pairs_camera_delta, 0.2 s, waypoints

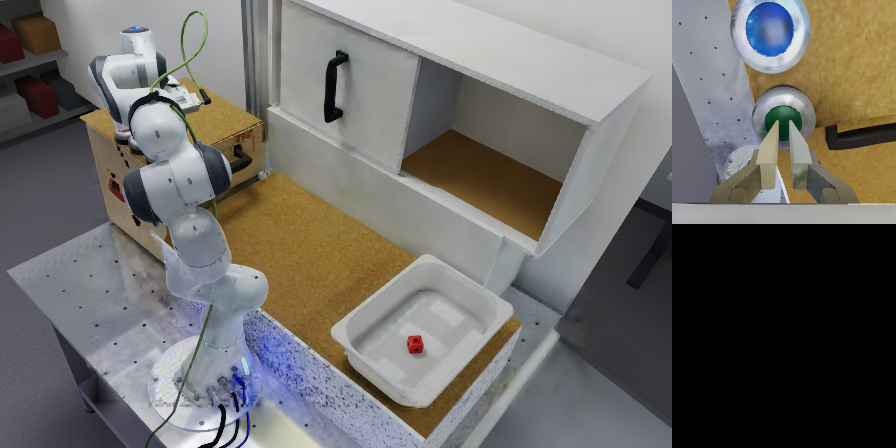R -514 -227 1613, -6 76 65, 79 -37 50, 10. Camera 1177, 6 -76 -65

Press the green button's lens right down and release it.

position x=+3 y=-32 z=-27 rotation rx=-0.1 ry=+0.0 rz=+0.0 grip=+43
